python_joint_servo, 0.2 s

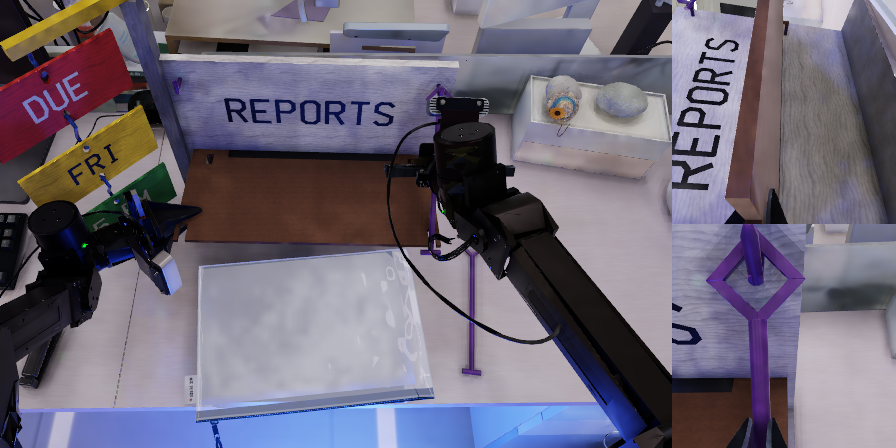R joints 15 92 83 -23 17 13, 476 -218 257, 84 -7 -53, -9 -100 -1, 7. L joints 0 113 61 42 66 93, 463 143 158, 40 -91 -9, -16 2 -99, 6. Camera 6 -6 899, 49 -7 -87, -10 -99 3
right.servo_j([0.264, 1.604, 1.446, -0.407, 0.297, 0.218])
right.gripper.move(0.007)
left.servo_j([-0.007, 1.979, 1.070, 0.735, 1.143, 1.627])
left.gripper.move(0.006)

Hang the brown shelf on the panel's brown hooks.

right.servo_j([0.265, 1.600, 1.441, -0.402, 0.297, 0.220])
right.gripper.move(0.000)
left.servo_j([-0.007, 1.979, 1.070, 0.735, 1.145, 1.627])
left.gripper.move(0.000)
